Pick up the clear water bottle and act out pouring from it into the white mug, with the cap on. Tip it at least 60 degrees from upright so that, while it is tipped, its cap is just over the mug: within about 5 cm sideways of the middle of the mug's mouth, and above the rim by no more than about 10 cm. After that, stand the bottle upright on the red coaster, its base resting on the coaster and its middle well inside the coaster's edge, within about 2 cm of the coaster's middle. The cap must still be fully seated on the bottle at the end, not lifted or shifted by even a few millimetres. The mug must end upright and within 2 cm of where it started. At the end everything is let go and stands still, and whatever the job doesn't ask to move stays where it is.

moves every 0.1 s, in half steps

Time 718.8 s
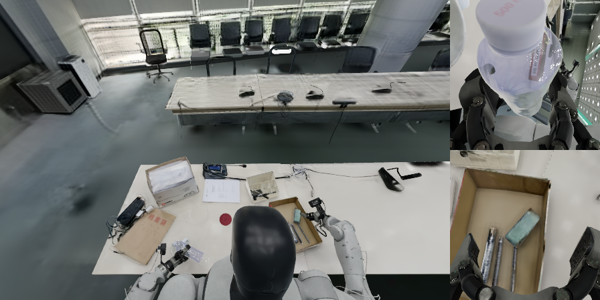C547 R629777377469560573593503537121e635741254 L442779321563535569528406522064e402704220

L500506494515508515490
L498508494519510519490e527528476
L496510494521510523490e532534472
L494508498523510525490
L494506498523510525490
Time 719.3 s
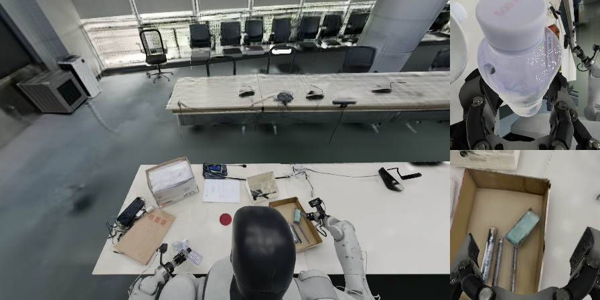C547 R629777377469560573593503537121e635741254 L441782319563535569547412501064e407709216

L492506496523512525490
L494500502523512525490
L494492508524510527490e529524482
L505484516523510525490e531528484
L511480521525512525490
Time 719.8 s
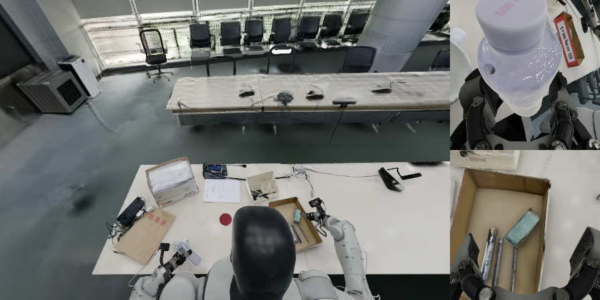C547 R629777377469560573593503537121e635741254 L441781320563536569565427478064e413715213

L520478529525512525490
L524480535525512525490
L532478542525512525490
L539478546525512525490
L545476554525512523490
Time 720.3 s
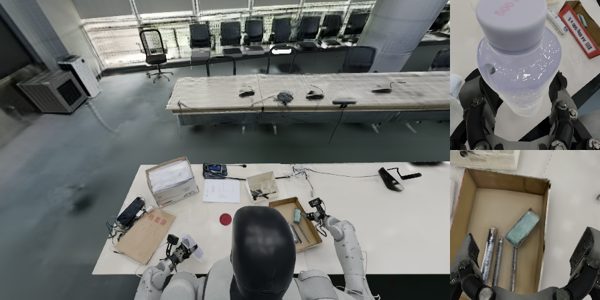C547 R629777377469560573593503537121e635741254 L449778329562536569576451457064e417723214

L549478557523512523490e495536526
L534482540517508513490e491520521
L538484536515508511490
L543490546515508517490
L547482549515508513490
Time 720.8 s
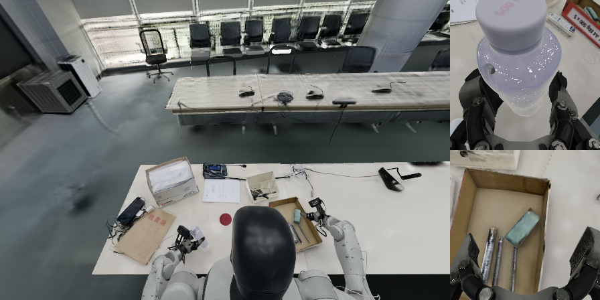C547 R629777377469560573593503537121e635741254 L458774340562535570578470446064e416732220

L547484549515508511490
L549488551513508513490
L551488553513508513490
L551488555513506511490
L553490557513506509490
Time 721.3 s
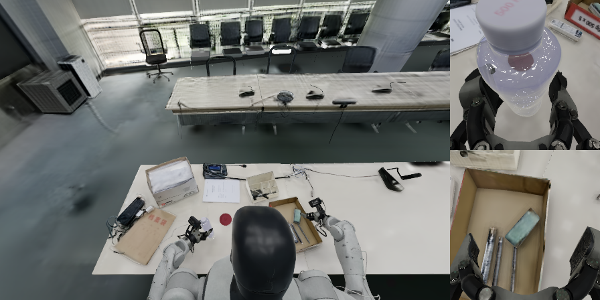C547 R629777377469560573593503537121e635741254 L470773353562535570577485439064e416741232

L553492555511506509490
L551494555509504510490
L551496557508504508490
L551498557508504506490
L551502557506504506490
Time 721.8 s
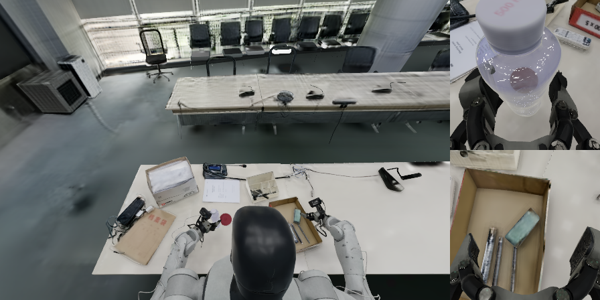C547 R629777377469560573593503537121e635741254 L483773366562535570576495435064e419751247

L551506557506504506490
L549506553506502504490e537534558
L530502534e530522534
L526506527
L524514529
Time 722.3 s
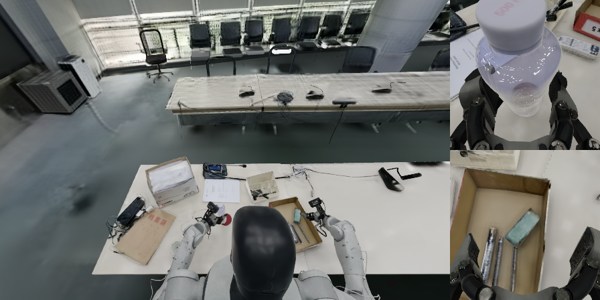C547 R629777377469560573593503537121e635741254 L492775376562535570575498434064e425757257

L526516527502500502490
L519510523
L515506517
L511508513
L507510510
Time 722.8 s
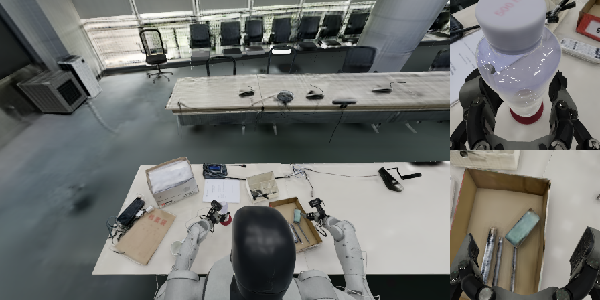C547 R629777377469560573593503537121e635741254 L496778380562535570575499434064e429759262

L506512508
L507510510
L507512510
L504510508
L502504504
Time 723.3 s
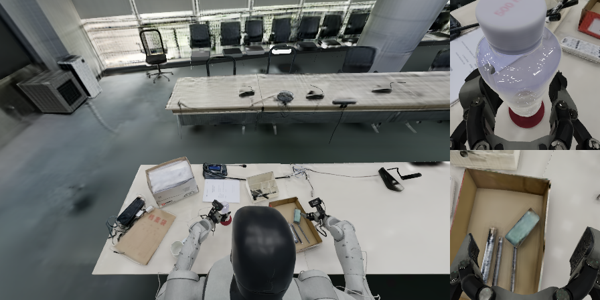C547 R629777377469560573593503537121e635741254 L497781382562535570575499434064e430759264

hold
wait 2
L500502502
L500504502
L500506500
L500506500
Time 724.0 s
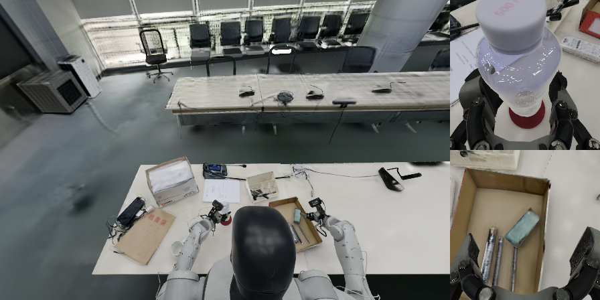C547 R629777377469560573593503537121e635741254 L497781382562534570575500434064e430759264

L500508500
L500510500
L502508500
L502506500
L502508498
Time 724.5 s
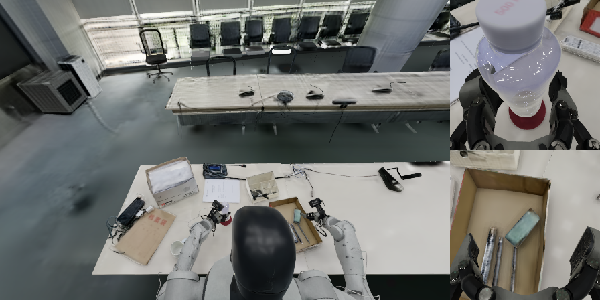C547 R629777377469560573593503537121e635741254 L497782382562534571575500434064e430759264

L500510498
L500500500
hold
hold
hold
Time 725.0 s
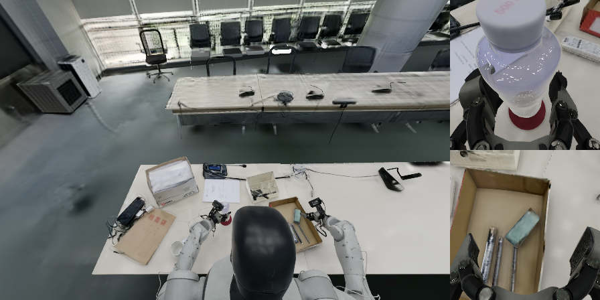C547 R629777377469560573593503537121e635741254 L497782382562534570575500434064e430759264

hold
L500502500502500498517
L500502500502500498517
L500502498500500500515
hold
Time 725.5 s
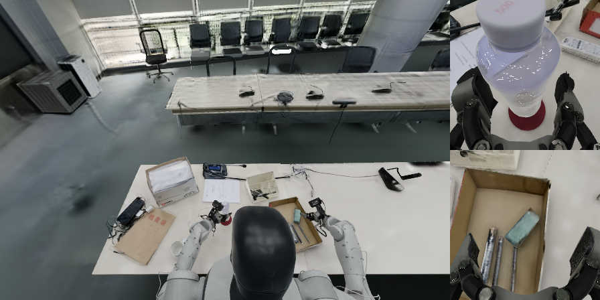C547 R629777377469560573593503537121e635741254 L498782382562534571575500434079e430759264

hold
hold
hold
L489492489500500500540
L479482479500500500540
L468464464500500500529
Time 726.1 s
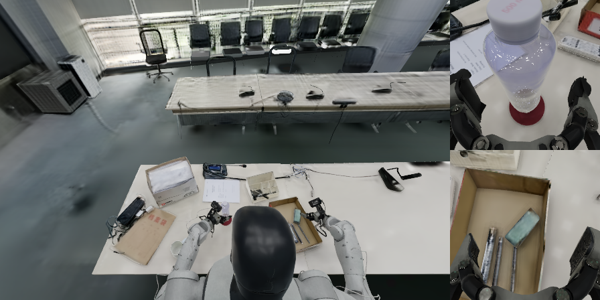C547 R629777377469560573593503537121e635741254 L495780380562533571575499434114e428758261

L461452456500500500510
L459444454
L459444454
L468448462
L472454468
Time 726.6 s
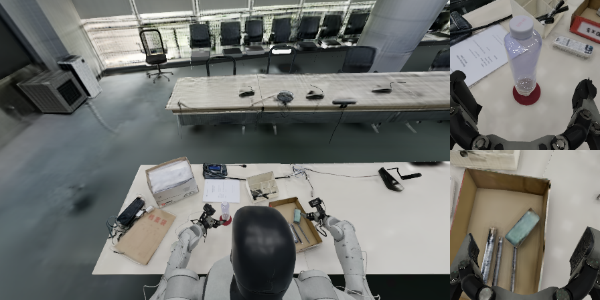C547 R629777377469560573593503537121e635741254 L486767369562533571575499434120e421753251

L485474481
L496492492
hold
hold
hold
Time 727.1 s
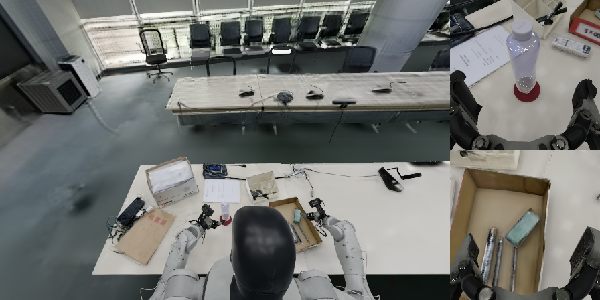C547 R629777377469560573593503537121e635741254 L484765368562533571575500434120e419752249

hold
hold
hold
hold
hold
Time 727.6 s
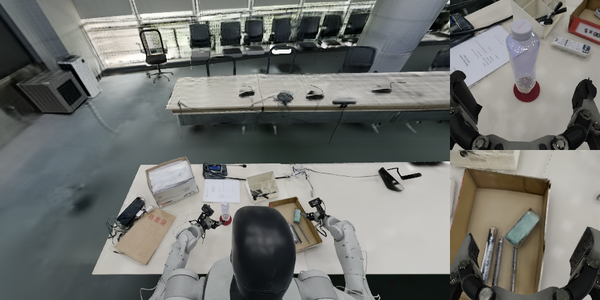C547 R629777377469560573593503537121e635741254 L484765368562533571575500434120e419752249

hold
hold
hold
hold
hold
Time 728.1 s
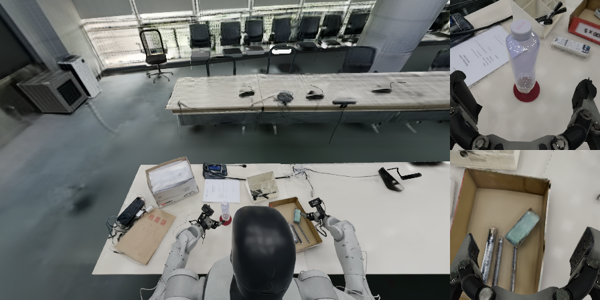C547 R629777377469560573593503537121e635741254 L484765368562533571575500434120e419752249

done
